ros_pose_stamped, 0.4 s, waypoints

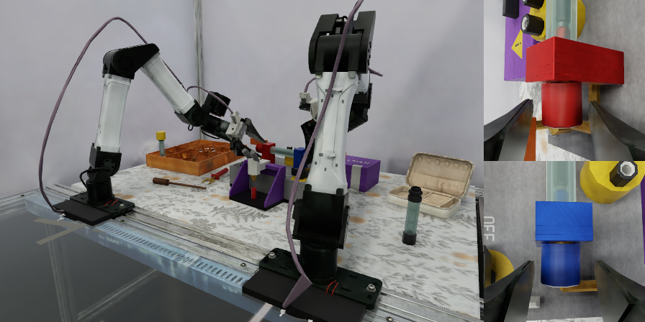R 390 -135 121, 18 81 -56, 98 -14 13, 51. L 415 50 118, 35 -87 -35, -59 8 -80, 47. Camera -482 -471 350, 81 53 -26, 55 -84 -1
right_pose: {position: {x: 0.3900, y: -0.1349, z: 0.1209}, orientation: {x: -0.647, y: -0.602, z: -0.387, w: 0.263}}
right_gripper: {position: 0.0506}
left_pose: {position: {x: 0.4153, y: 0.0504, z: 0.1180}, orientation: {x: 0.366, y: -0.735, z: 0.569, w: 0.046}}
left_gripper: {position: 0.0471}

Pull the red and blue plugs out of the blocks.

right_pose: {position: {x: 0.3913, y: -0.1354, z: 0.1204}, orientation: {x: -0.649, y: -0.603, z: -0.385, w: 0.259}}
right_gripper: {position: 0.0466}
left_pose: {position: {x: 0.4144, y: 0.0502, z: 0.1187}, orientation: {x: 0.367, y: -0.734, z: 0.570, w: 0.046}}
left_gripper: {position: 0.0452}
